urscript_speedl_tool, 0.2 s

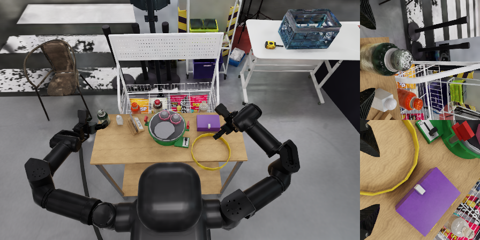R 241 1149 660, -25 93 26, 71 0 70, 79. L -495 1167 768, 14 57 81, 99 0 -17, 93. Camera 1361, 1 84 55, 100 -1 0

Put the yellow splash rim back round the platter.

speedl(in_tool([-0.126, 0.049, 0.017, -0.09, -0.06, 0.22]), a=5) # right
rq_move(40) # right
speedl(in_tool([-0.001, 0.002, 0.056, 0.00, 0.00, 0.00]), a=5) # left
rq_move(6) # left
